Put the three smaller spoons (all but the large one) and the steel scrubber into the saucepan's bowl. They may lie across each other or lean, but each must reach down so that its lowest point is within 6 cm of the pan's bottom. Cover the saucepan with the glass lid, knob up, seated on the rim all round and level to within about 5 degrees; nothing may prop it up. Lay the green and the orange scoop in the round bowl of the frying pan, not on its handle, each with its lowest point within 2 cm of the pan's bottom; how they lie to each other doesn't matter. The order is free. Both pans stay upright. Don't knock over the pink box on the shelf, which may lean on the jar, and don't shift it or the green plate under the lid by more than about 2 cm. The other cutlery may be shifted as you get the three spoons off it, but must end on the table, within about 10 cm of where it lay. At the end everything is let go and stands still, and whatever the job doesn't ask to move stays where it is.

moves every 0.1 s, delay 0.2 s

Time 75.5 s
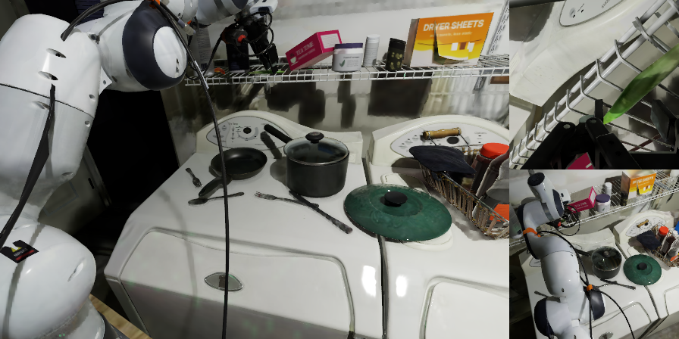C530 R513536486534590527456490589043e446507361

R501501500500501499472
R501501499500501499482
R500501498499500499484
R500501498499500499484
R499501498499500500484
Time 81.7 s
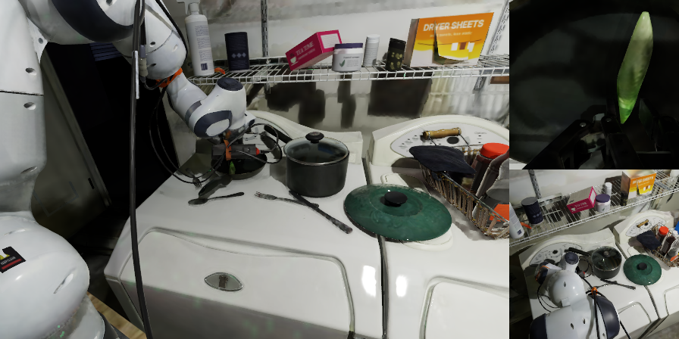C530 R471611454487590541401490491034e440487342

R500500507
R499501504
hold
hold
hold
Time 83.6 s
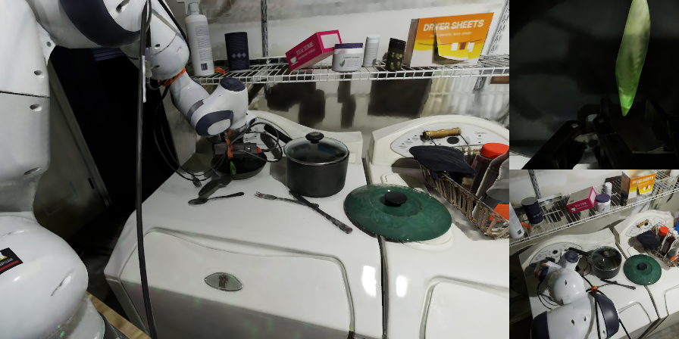C530 R471611457486589542401489489037e441488343

R500501498
R500501498
R502488495
R503475491
R504452489501500500492
R504435487503500500492
R500423495508500499494
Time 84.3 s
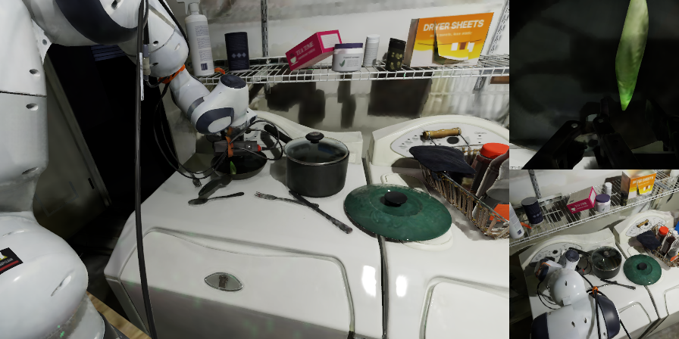C530 R472607457485589543401489488036e440487341

R497420503512499499500
R493421511516499499500
R490424517519497498500
R490427521520497498500
R492427523520497498500
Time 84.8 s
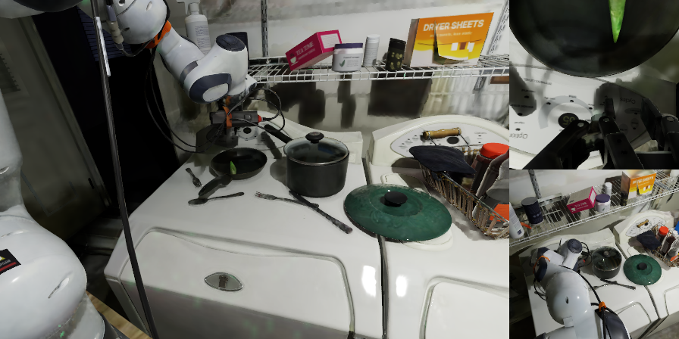C530 R472578459485582555401492486028e434479329

R495426526521497497500
R497425529521497497500
R498427534520497497500
R499430539518498497500
R499440546514498498500
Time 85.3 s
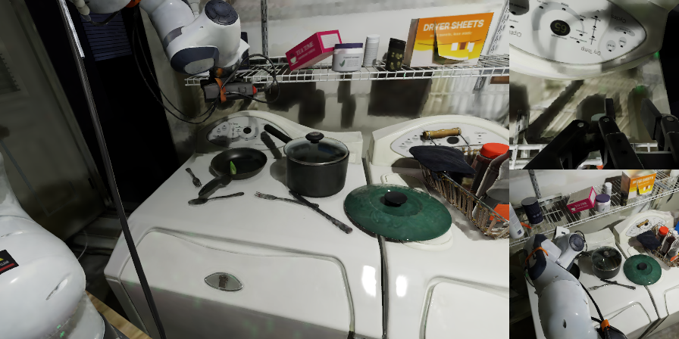C530 R469549467483566574402497480028e429476321

R500449552511499498500
R501464554507500499500
R503476557504500500500
R505490545
R505499534
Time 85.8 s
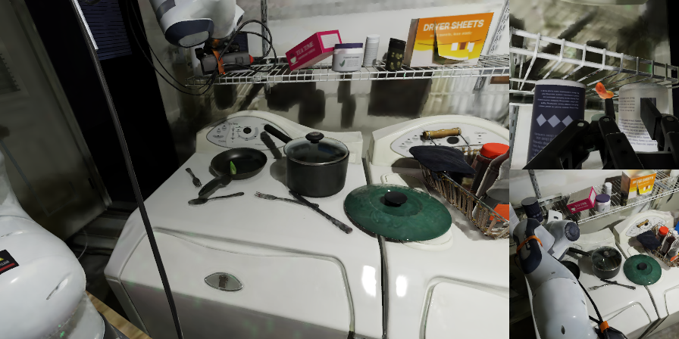C530 R467526480483554583403504477028e429476322

R505503523
R504504516
R503502513
R502502511
R502502510
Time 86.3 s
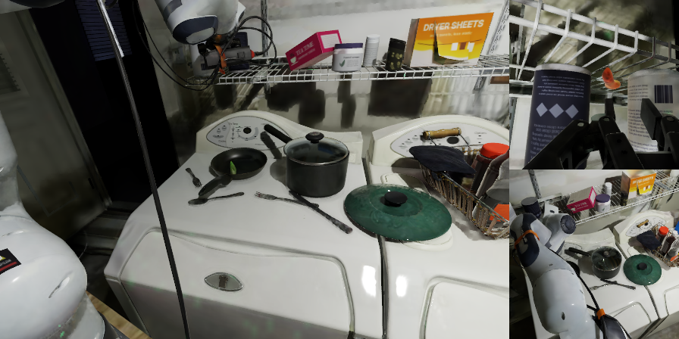C530 R467524487482553583403504476028e432478328

R502503508
R502502505
R502501502
hold
R500499498
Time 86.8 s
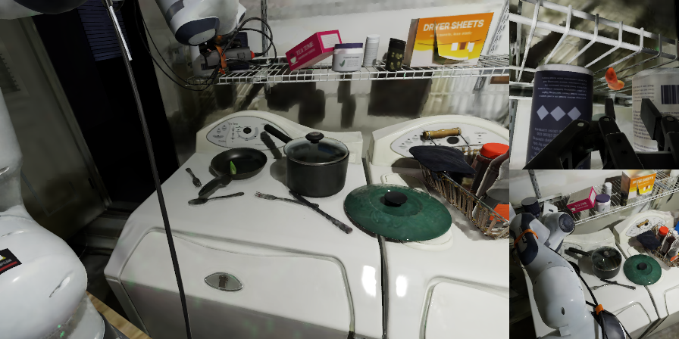C530 R468525490483553583403503478028e433479331

R500499498
R499499498
R499500498
R499500498
R499500498
R499500498
R499500498
R499506506500501501500
R499512515500503502500
R498518523500503503500
R498523530501503504500
R499522532501502503500
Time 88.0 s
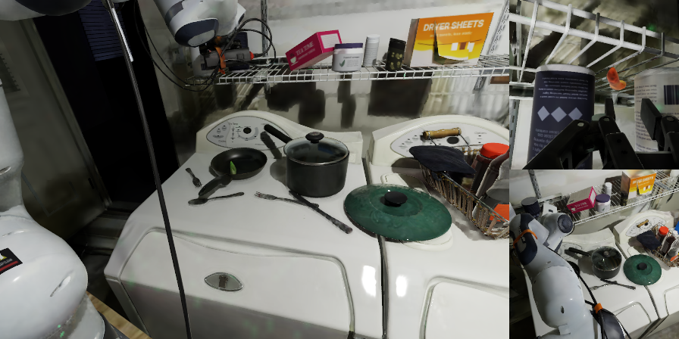C530 R467526491484553584402503479028e433480332

R501519533501502503500
R501513529
R502509525
R502507521
R502506519
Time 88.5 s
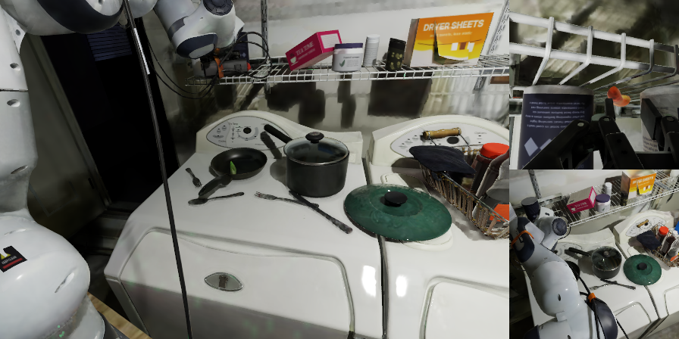C530 R466533499484552584402500482028e435484339

R502505515
R502504512
R503503509
R503502507
R503501505500500500472
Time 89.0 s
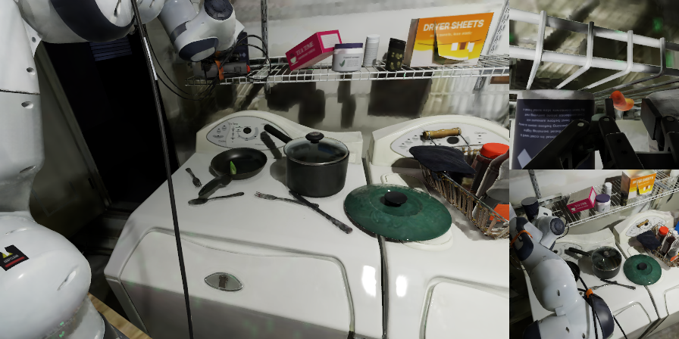C530 R465535503484552584402500482028e436486342

R502501504500500500472
R501501502500500500475
R500501500500500500485
R499502499500499500494
R499503498
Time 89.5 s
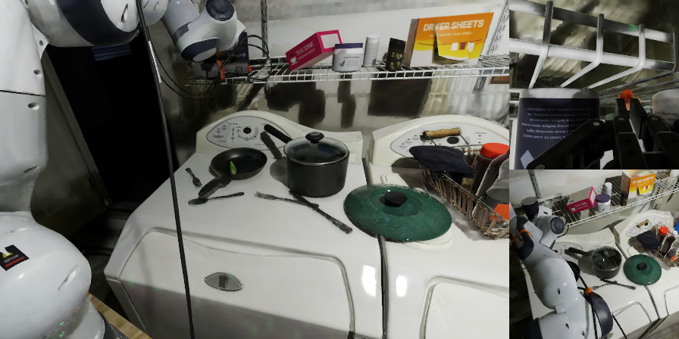C530 R466534505484551584402500482004e437488344

R499503498
R499503498
R499503498
R499503498
R499502498
R499503498
R500497492
R501492486
R503488478
R504484470
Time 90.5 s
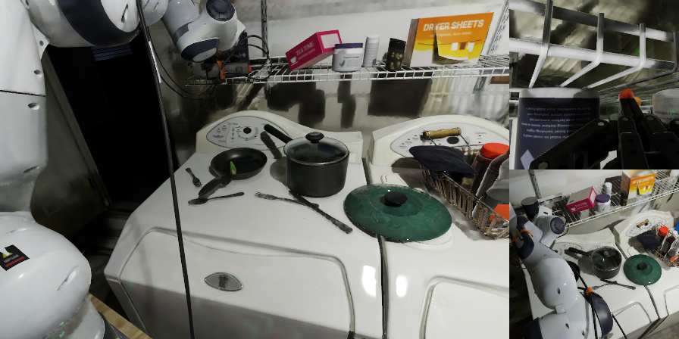C530 R466534505484551585402500482000e437487344

R505480458
R505478448
R505478439
R504479433
R503482436
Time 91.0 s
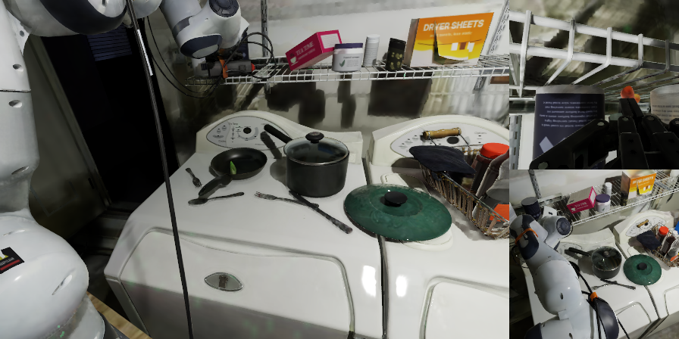C530 R470531495484551585402499482000e435483336

R501484440
R499488456
R497491470
R497493481
R498494488
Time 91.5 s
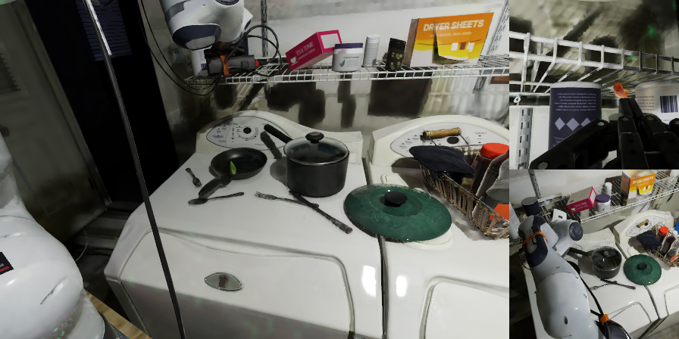C530 R472528480484551584402499482000e431477324

R499494491
R500493493
R500494494
R500496497
R500498499
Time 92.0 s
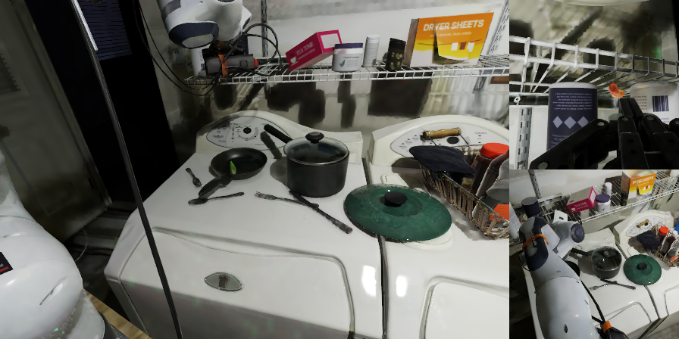C530 R471527477484551584402500481000e429476321

hold
R500501501
R500501502
R501501502
R501501502
R501501502
R501501502
R501501502
R501501502
R498503515501500500526
R495506528503500500526
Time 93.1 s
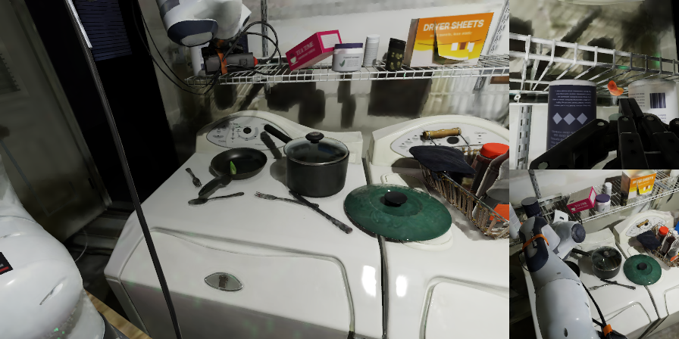C530 R471526476484551584402500481000e429476321

R493508542505500501523
R492509553506500501514
R494508552506500500505
R496508551506501500500
R498506547506501500500
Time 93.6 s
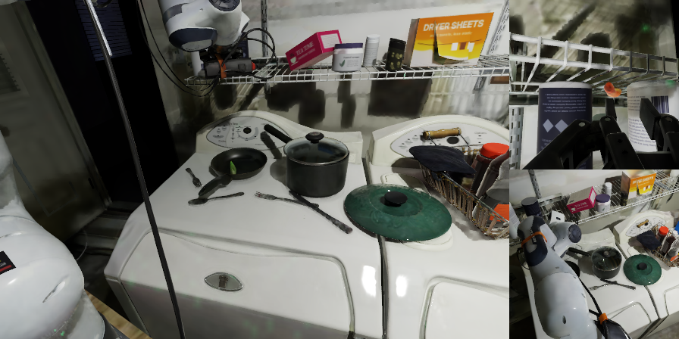C530 R468529484481549585402498479027e431478326

R499502538505502499500
R499502534504502499500
R499502530503502499500
R499502527502502499500
R500501522502502499500
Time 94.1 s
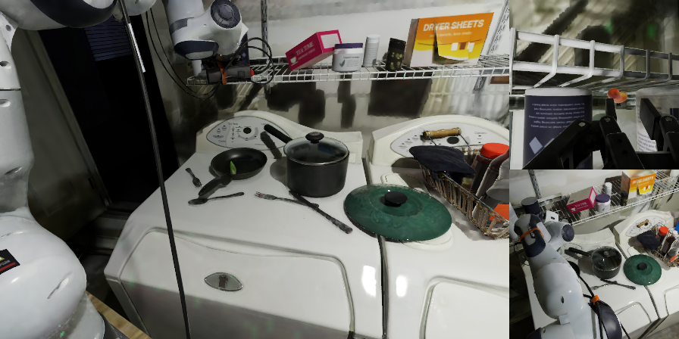C530 R466533496480545587402499478027e436483336

R501501520502502499500
R501501518501502499500
R500501517501502499500
R500502517501502498500
R500502516501503498500
